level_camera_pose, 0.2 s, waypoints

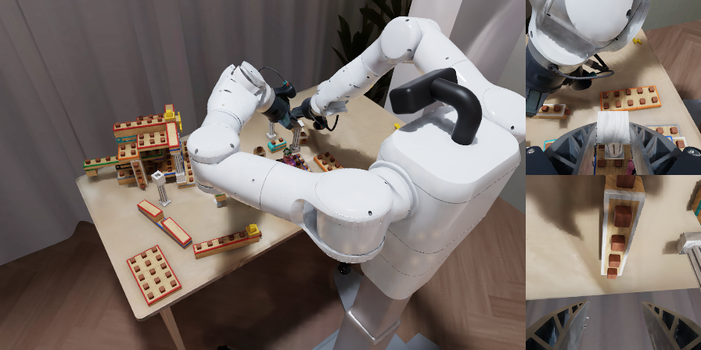R 136 860 1171, -26 71 66, -93 0 -37, 47. L 101 726 937, 63 73 28, 35 6 -93, 28. Camera 957, 0 71 70, 100 0 0
R534715543474571566407500463047 L525682484563573528535506407028

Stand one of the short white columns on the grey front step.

R533717544475571566406500465047 L526686485564572528536504407000
